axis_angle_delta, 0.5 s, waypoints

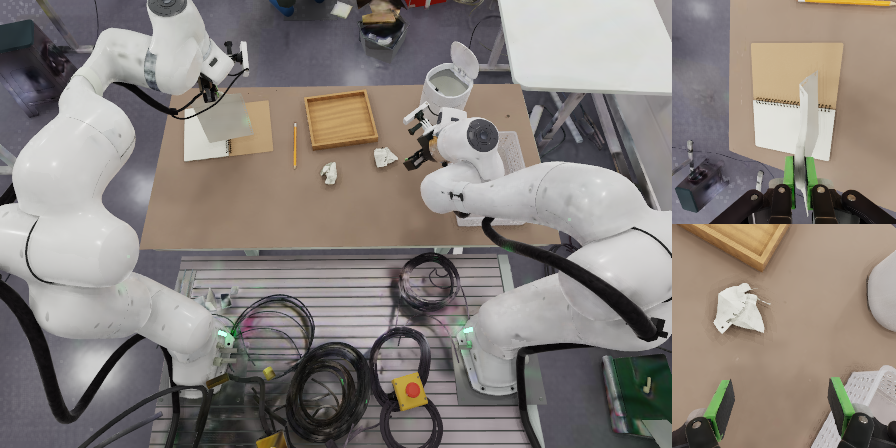R 471 -216 109, 48 19 -86, 60 -78 16, 82. L 560 339 263, 27 6 -96, -94 -20 -28, 9. Camera -213 16 1086, 43 1 -90, 0 -100 -1

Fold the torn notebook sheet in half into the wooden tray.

left position: -0.8 -7.0 0.2; rotation: 0.03 -0.80 -0.60 1.7; gripper: 0.0
